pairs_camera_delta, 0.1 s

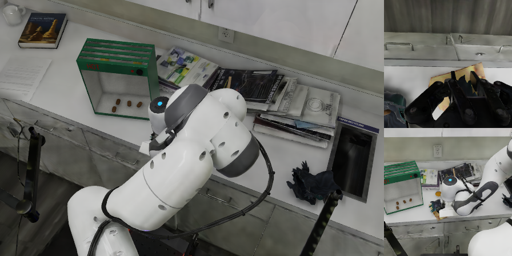R -82 95 1382, 5 49 87, -92 -31 23, 33. Camera 1227, 0 -60 -80

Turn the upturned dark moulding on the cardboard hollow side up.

position x=+11 y=-22 z=-12 rotation rx=-2.3 ry=-1.9 rz=-1.1 grip=-33
